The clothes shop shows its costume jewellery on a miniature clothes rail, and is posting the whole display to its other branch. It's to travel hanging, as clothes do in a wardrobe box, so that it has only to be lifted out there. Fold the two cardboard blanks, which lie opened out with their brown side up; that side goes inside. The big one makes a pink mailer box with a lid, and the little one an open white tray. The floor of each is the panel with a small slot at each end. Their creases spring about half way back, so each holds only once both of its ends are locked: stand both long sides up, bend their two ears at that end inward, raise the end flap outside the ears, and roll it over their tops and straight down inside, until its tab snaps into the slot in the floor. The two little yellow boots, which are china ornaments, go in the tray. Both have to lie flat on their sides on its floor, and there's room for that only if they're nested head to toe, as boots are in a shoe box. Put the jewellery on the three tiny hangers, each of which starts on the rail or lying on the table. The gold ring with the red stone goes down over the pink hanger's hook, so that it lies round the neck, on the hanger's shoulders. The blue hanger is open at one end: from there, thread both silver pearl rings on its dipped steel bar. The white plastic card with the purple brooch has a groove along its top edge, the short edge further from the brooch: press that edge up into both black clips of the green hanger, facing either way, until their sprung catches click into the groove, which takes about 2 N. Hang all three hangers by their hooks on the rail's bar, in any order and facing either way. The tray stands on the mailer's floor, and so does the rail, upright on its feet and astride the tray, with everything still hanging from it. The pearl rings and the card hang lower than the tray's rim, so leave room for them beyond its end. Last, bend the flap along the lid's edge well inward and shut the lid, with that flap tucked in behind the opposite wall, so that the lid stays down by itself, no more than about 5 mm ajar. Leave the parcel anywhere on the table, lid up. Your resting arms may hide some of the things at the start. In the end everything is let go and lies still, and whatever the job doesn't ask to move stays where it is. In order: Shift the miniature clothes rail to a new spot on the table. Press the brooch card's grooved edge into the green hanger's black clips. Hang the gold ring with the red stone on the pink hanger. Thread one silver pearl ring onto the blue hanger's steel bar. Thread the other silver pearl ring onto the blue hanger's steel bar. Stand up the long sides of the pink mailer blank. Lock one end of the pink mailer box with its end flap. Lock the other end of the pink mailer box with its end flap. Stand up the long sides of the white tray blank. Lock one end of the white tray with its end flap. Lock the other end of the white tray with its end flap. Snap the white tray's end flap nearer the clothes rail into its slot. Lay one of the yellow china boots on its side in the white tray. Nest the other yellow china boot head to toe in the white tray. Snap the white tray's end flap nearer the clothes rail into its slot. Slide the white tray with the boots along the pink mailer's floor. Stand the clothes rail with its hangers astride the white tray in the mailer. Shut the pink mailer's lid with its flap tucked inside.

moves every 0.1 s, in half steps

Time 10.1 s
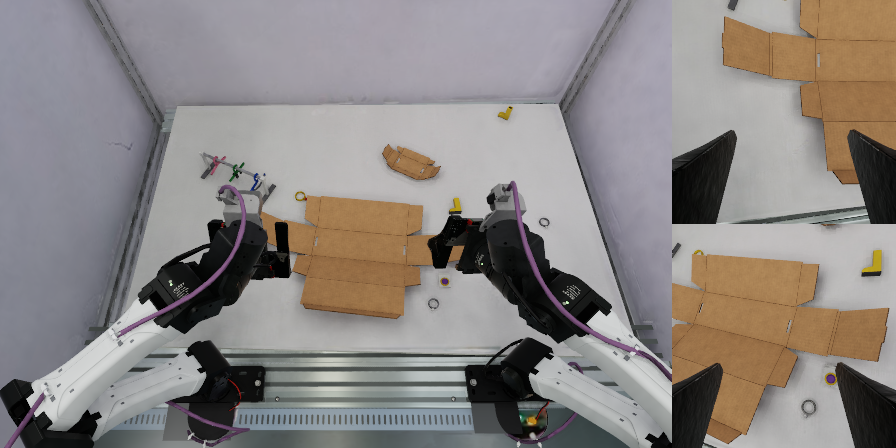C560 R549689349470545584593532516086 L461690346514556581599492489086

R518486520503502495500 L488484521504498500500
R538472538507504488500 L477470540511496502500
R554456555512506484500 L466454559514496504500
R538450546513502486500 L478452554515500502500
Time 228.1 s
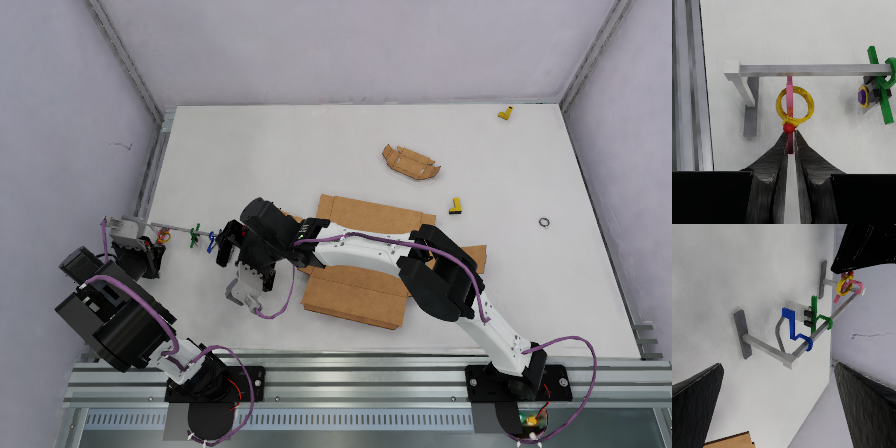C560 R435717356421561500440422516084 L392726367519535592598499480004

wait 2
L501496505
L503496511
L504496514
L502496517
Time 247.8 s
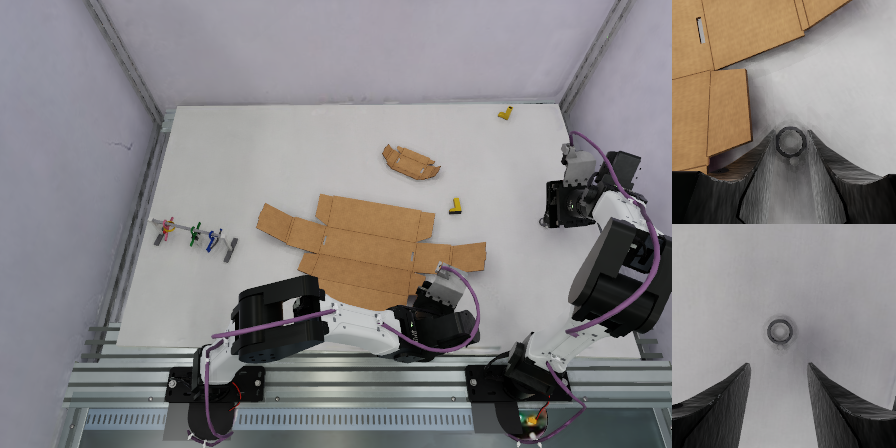C560 R618727381493581558600501510042 L546735335533553578591506458023

L516440505506500485490
L520440505506498482490
L520440505506498482490
L520440505506498482490
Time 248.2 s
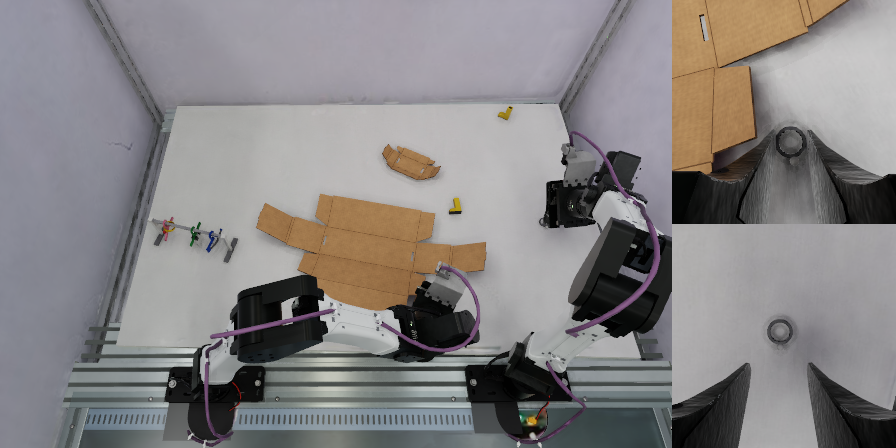C560 R618727381493581558600501510042 L545735334532554578590507458023

L522442506506498482490
L525444505507498481490
L525452505506498482490
L520466505505498487490
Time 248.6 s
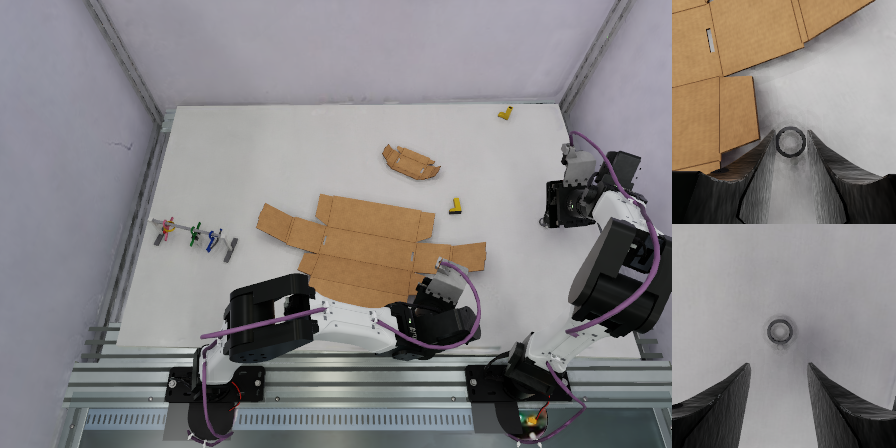C560 R618727381493581558600501510042 L546729335534552578591503458023

L516482505503498490490
L508494502503498495490
L503498502
hold
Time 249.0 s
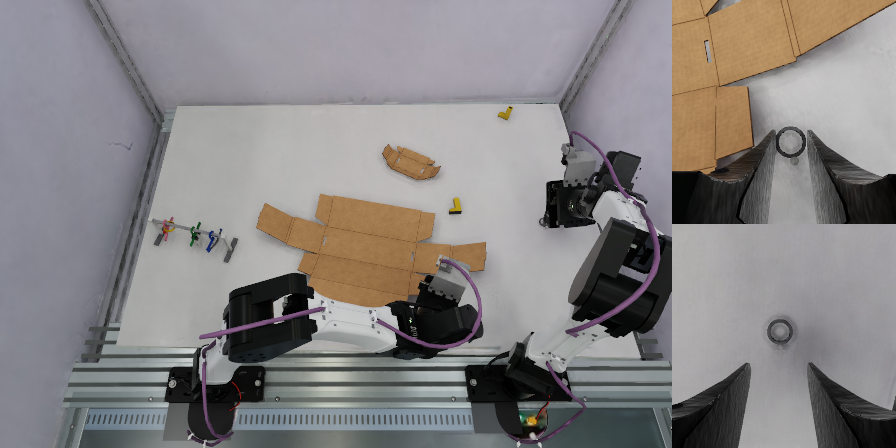C560 R618727381493581558600501510042 L548727335535550579591501459023

hold
L500504500
L499506497
L499506497
L499506497
L499506497
L499504497
L498504499
R499514509 L500504500
R500526516 L500504500
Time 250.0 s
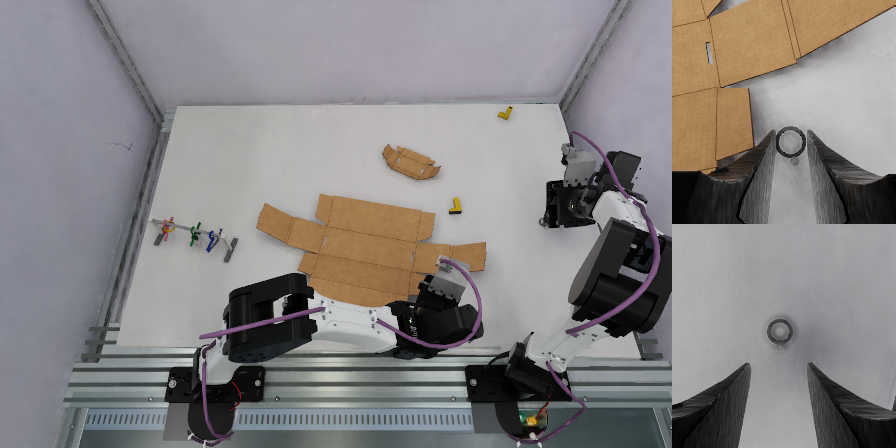C560 R618727382493581558600501510042 L548727335535549579591501459023

R500528516 L500504500
R499536522 L498506499
R497542521 L498506499
R497542521 L498506499
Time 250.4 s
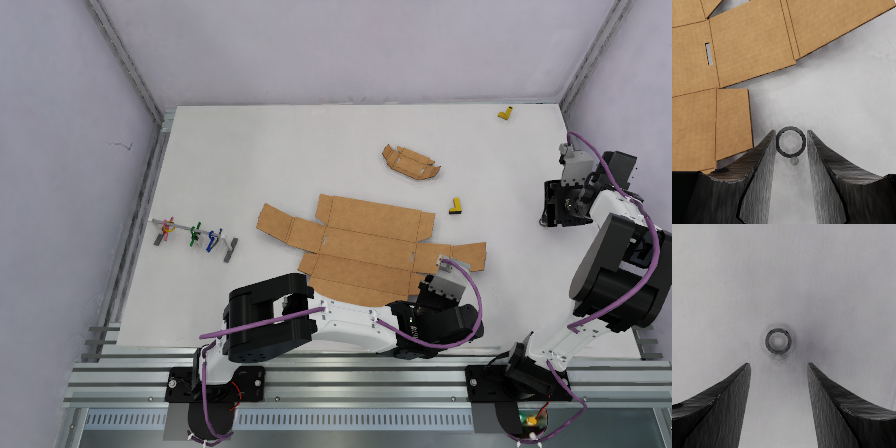C560 R618730384494581558600501509042 L548727335535549579591500459023

R496538519 L498506499
R498536515 L498506499
R497536512 L498506499
R498534508 L498506499
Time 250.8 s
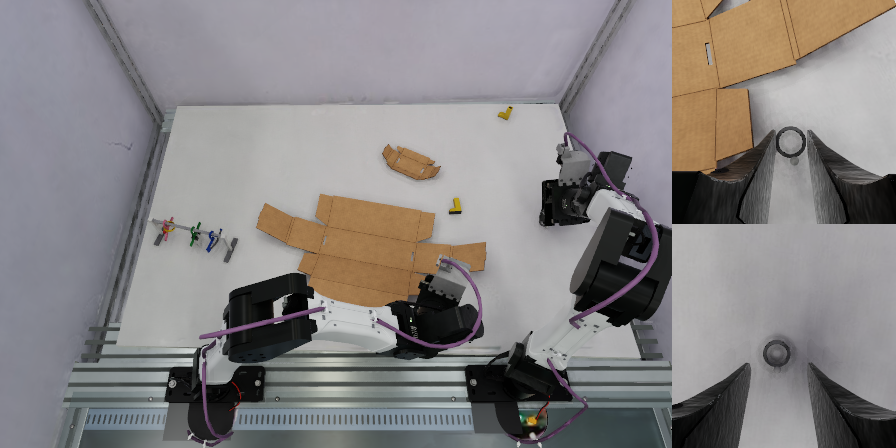C560 R618732386494580559600501509042 L548727335535549579591500459023

R497538505 L497506501
R495540504 L498506499
R495540501 L498506499
R494536499 L498506499
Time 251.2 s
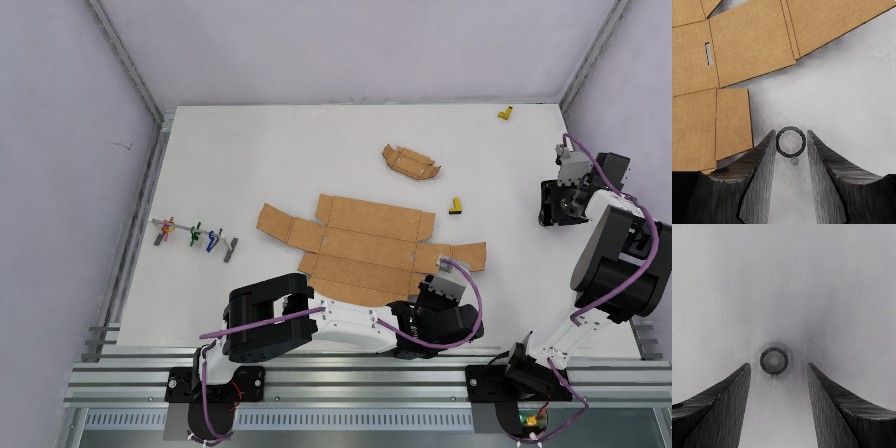C560 R619733386494580559600500509042 L548727335535549579591501459023

R492532498 L497504501
R494528499
R494528499
R492528498
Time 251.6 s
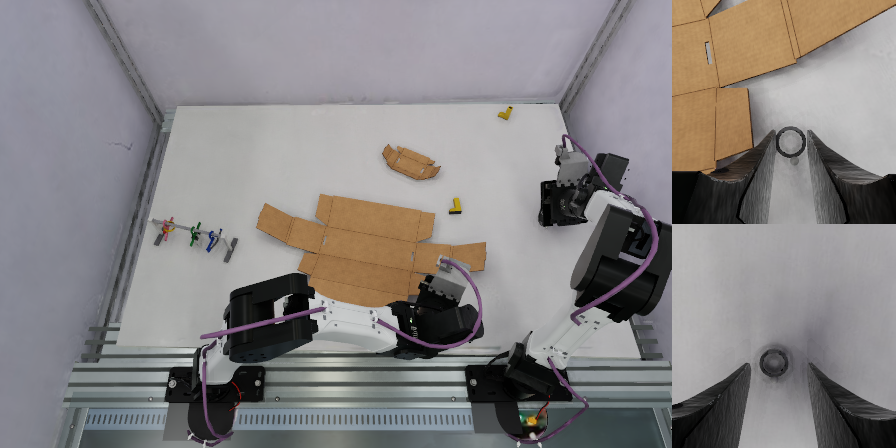C560 R619734387494580559600500509042 L548727335535550579591501459023

R493526496
R495516497
hold
R502498504
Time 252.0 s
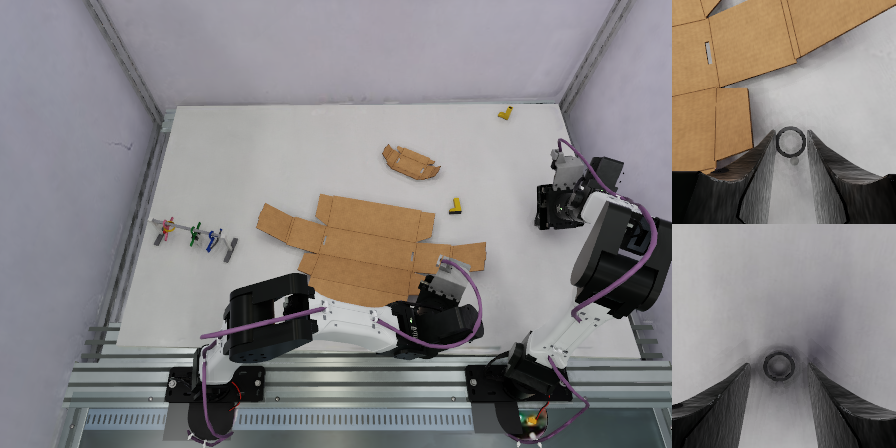C560 R618737386493581558600501510042 L548727335535550579591501459023

hold
hold
hold
hold
R500500500500500500460
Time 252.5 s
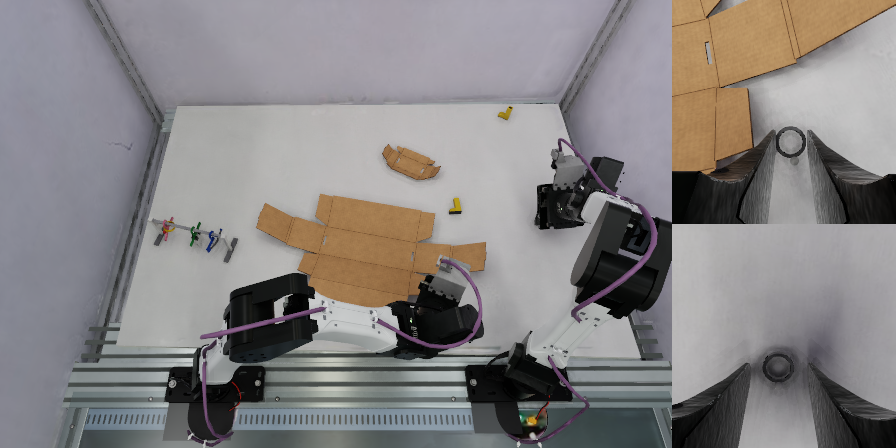C560 R618737386493581558600501510036 L548727335535550579591501459023

R500498500500500500460
R500500500500500500471
R500500500500500500478
R500500500500500500478
R500500500500500500478
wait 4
R500464500 L498464499
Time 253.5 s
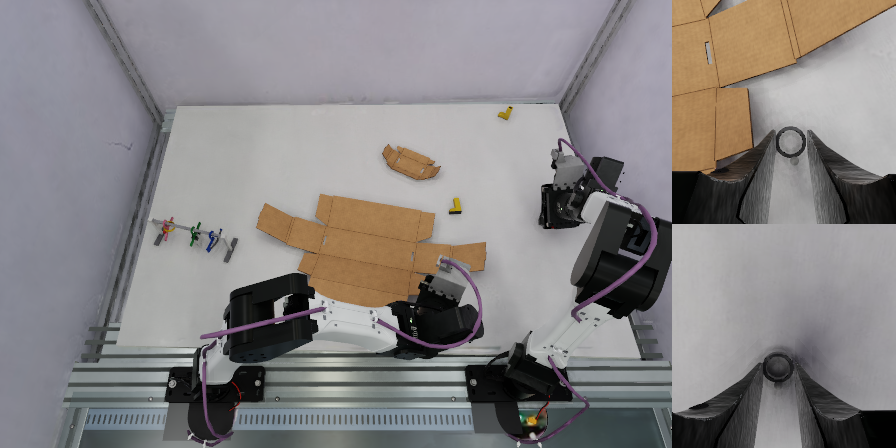C560 R618737386493581558600501510023 L548727335535550579591501459023

R500428500 L498428499
R501394498 L467414509498498508490
R502362501 L444398521495496509490
R500384500 L401410535493492517490
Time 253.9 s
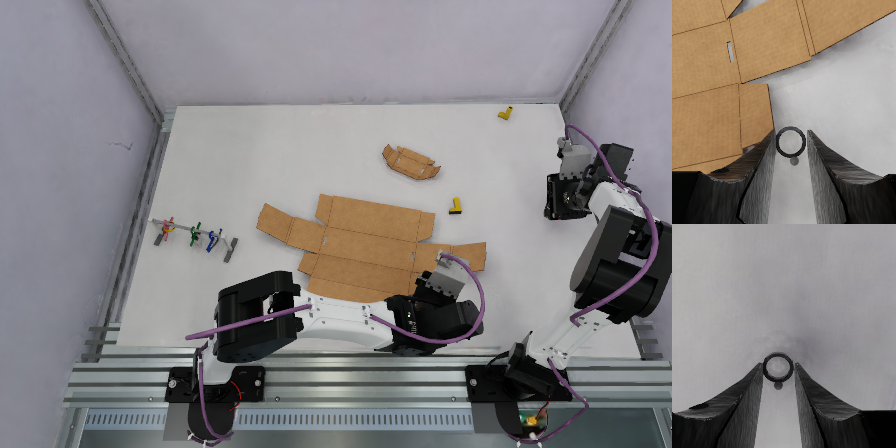C560 R618729387493581558600502510023 L544723335532553579591506459023

R498424492 L366438551489490526490
R449456505492504502490 L336468559482488538490
R404462525485510505490 L320492555476488549490
R367452550486514504490 L323494549471490550490
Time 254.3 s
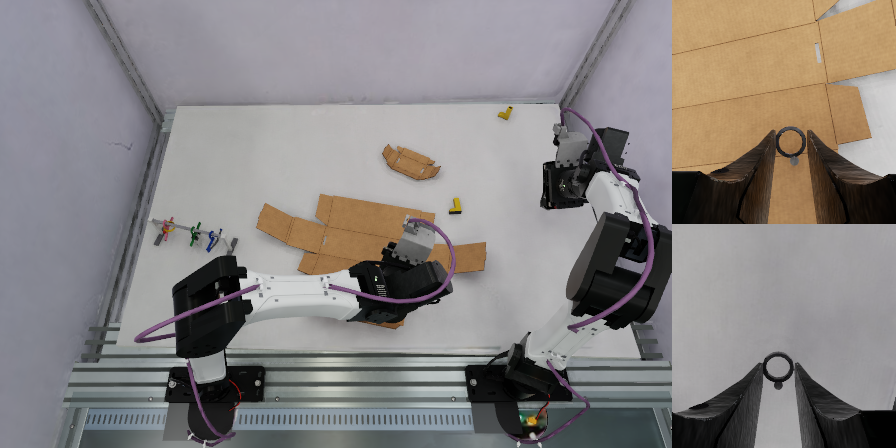C560 R610719390493582557599501510023 L522713345518562577593515466023

R357448562486518504490 L325490546468492551490
R366470551485526503490 L325494546460494548490
R374490542481532501490 L324498548454494547490
R373498535484534500490 L327502547447494543490
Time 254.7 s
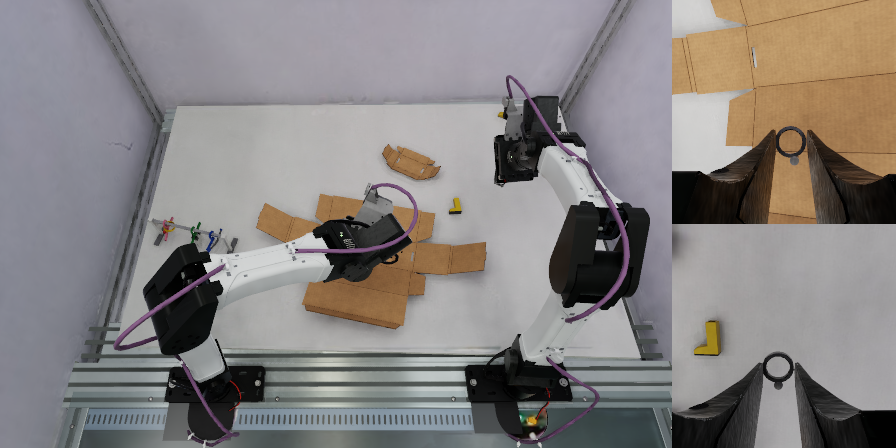C560 R585715401494585553600503507023 L496713355496576565591530470023

R370496535489534498490 L335498545443494534490
R370492535495534497490 L345490539442496524490
R371490534499534495490 L348490534440496516490
R372494529501534494490 L348500530437498509490
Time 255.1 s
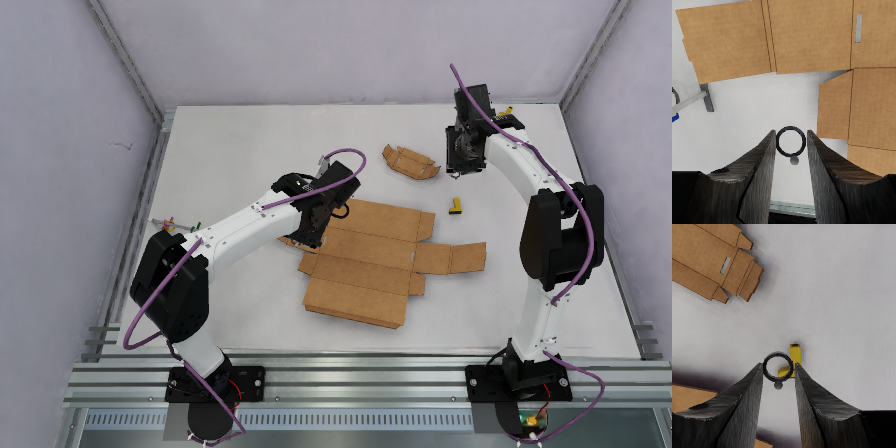C560 R560715408499586551600502498023 L470712364481589542590533471023

R374496526503532495490 L351508529432498505490
R382502519506530494490 L358520533433498496490
R390504517507530495490 L366524540434498489490
R401508514510528494490 L380520546444498481490
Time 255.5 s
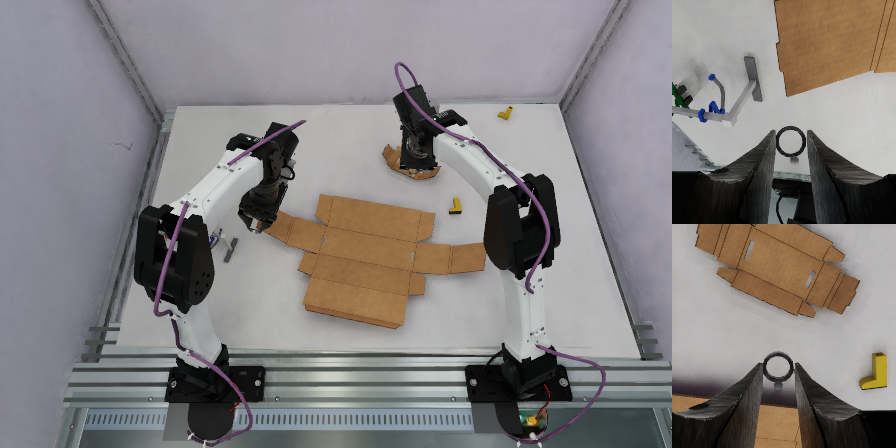C560 R537718412504585553599502490023 L446716373479597512593524472023

R407510513512526495490 L392512550450498478490
R441528510510522494490 L405504551458498473490
R472542509507518495490 L412496548461498472490
R502558508506516494490 L437516528467500476490
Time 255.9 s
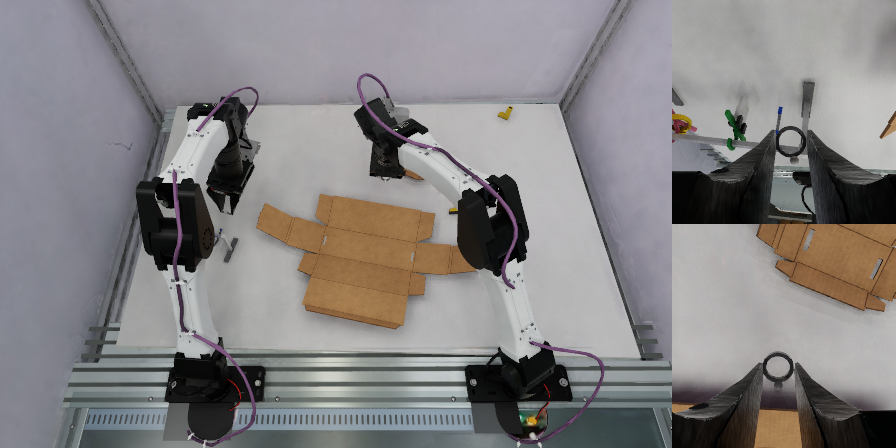C560 R523723412507583555599502485023 L429718386488599496596511476023

R515570514506514494490 L462536506472504481490
R518554513505510496490 L491558481478506487490
R515532514505508496490 L506568482485506489490
R513506514506506497490 L509554489492504490490
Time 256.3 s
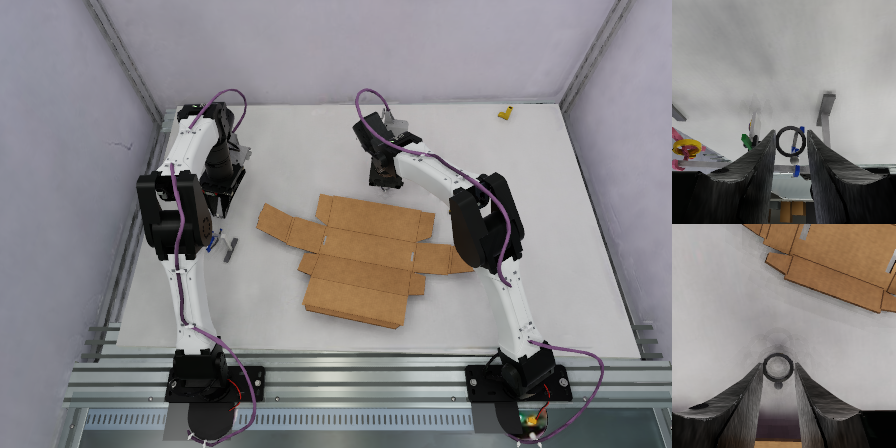C560 R524732412509584554598501482023 L425726385492599486597504475023

R513490514508506498490 L507538495495504493490
R515490511506506497490 L507518504500502493490
R516492509505506496490 L508510502499502495490
R517494507505504496490 L506510497497502494490
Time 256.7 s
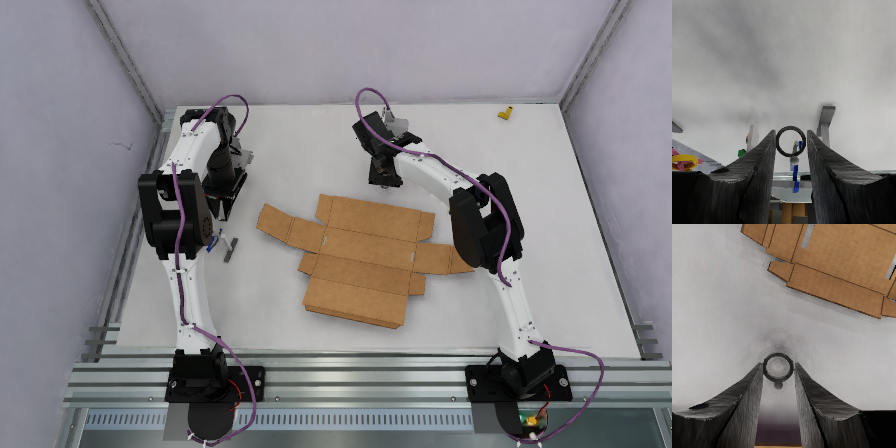C560 R524732413509583556598502481023 L425728386493599487597504474023

R513494505 L507508495496502495490
R511494504 L505508496
R508492502 L505508496
R505490503 L502506497
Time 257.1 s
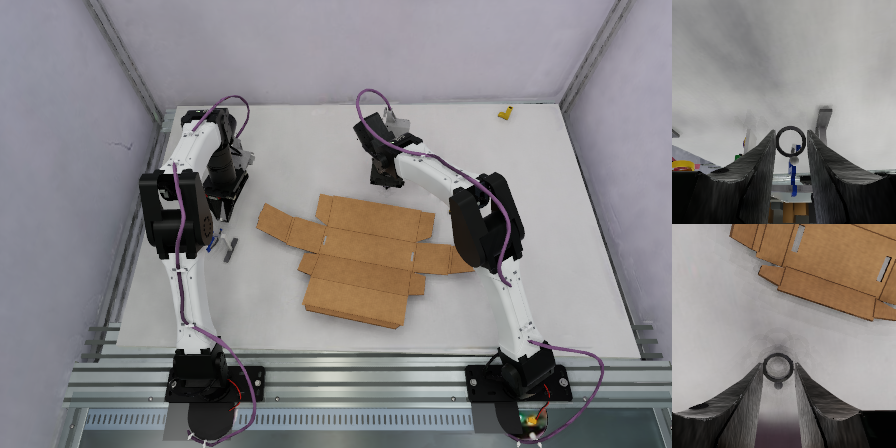C560 R525733413512582556598500479023 L426729386495599486596501473023

R502490501
R499490502
R497490501
R497490501
R497490501
R497490501
R497490501
R497490501
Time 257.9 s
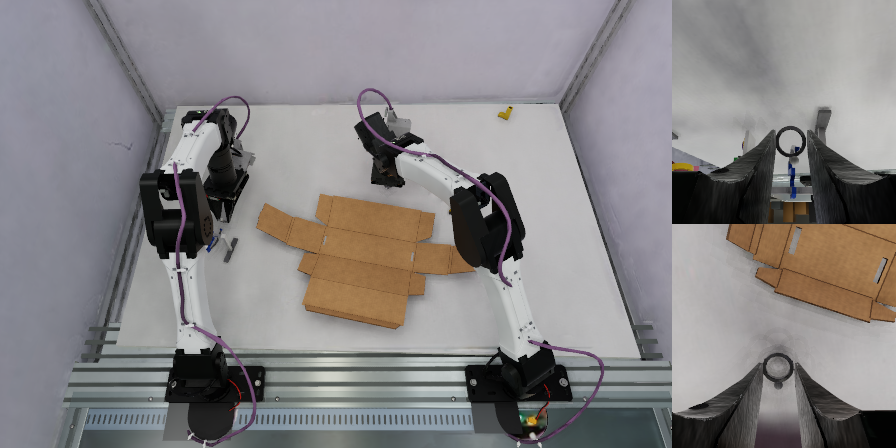C560 R526732413512582556598500479023 L426730386495599485596501473023

R497492501
R498496499
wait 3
R498510499
R498516499
